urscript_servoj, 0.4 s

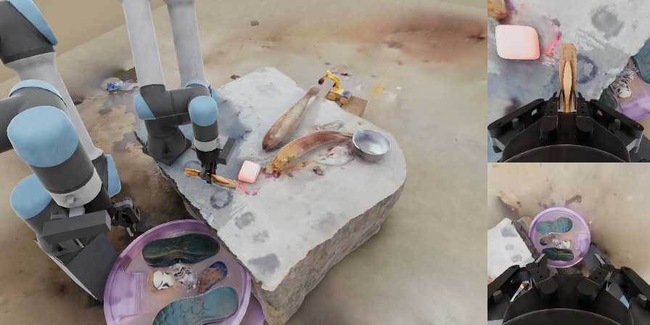R joints -205 -117 117 -89 -90 18, 322 -234 312, -2 0 -100, -68 -74 1, 85. L joints -223 -109 152 -133 -90 -56, 270 161 71, 0 0 -100, 23 -97 0, 22. Camera 727 -357 876, -36 57 -73, 85 53 0
servoj([-3.5727, -2.0455, 2.0394, -1.5478, -1.5791, 0.3113]) # right
rq_move(0) # right
servoj([-3.8955, -1.9104, 2.6597, -2.3168, -1.5699, -0.9821]) # left
rq_move(188) # left

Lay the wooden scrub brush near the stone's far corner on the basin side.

servoj([-3.8243, -1.6773, 2.5032, -2.3942, -1.5692, -0.7903]) # left
rq_move(254) # left
